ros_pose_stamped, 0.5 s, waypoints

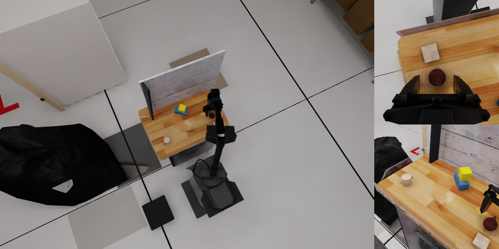R 273 -152 41, -30 8 -95, 24 97 0, 55. Camera -10 154 1151, 24 -14 -96, -44 -90 2
pose: {position: {x: 0.2730, y: -0.1521, z: 0.0411}, orientation: {x: -0.120, y: -0.981, z: -0.021, w: 0.154}}
gripper: {position: 0.0552}

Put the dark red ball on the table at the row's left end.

pose: {position: {x: 0.2701, y: -0.1522, z: 0.0192}, orientation: {x: -0.120, y: -0.979, z: -0.025, w: 0.160}}
gripper: {position: 0.0154}
